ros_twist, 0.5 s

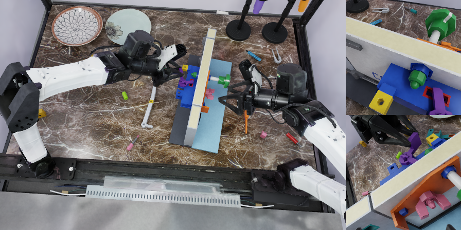R 220 -181 220, 29 86 -43, 77 -48 -43, 68. L 311 -31 185, 24 -82 -52, -96 -28 2, 23. Camera -156 -26 926, 39 1 -92, 6 -100 2

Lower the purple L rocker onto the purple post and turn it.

right_twist: {linear: {x: 0.000, y: 0.000, z: 0.000}, angular: {x: 0.00, y: 0.00, z: 0.00}}
right_gripper: {position: 0.068}
left_twist: {linear: {x: 0.006, y: -0.020, z: 0.002}, angular: {x: -0.01, y: 0.01, z: -0.65}}
left_gripper: {position: 0.012}
